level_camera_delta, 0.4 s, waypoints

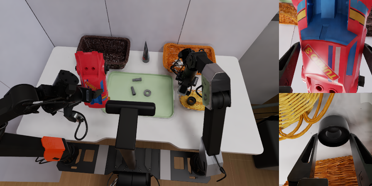R 250 767 483, 5 99 12, -92 0 40, 45. L -189 555 331, 34 67 66, -94 18 30, 90. Camera 799, 0 87 49, 100 -1 0

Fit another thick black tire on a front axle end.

R500476496501501500486 L500500500500500500460
